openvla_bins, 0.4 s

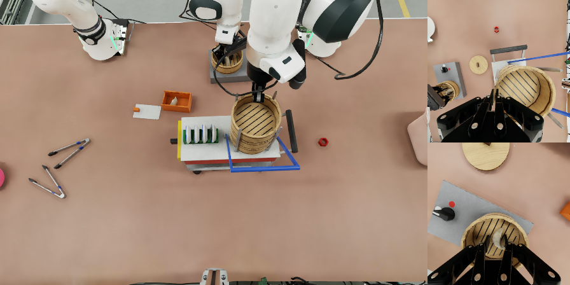R 59 -374 1055, 2 35 94, -86 49 -17, 41. L 125 -135 696, 5 37 93, -10 93 -36, 8. Camera 933, -2 -35 -94

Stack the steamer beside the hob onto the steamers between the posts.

129 128 128 128 129 128 117 128 128 128 128 127 127 0
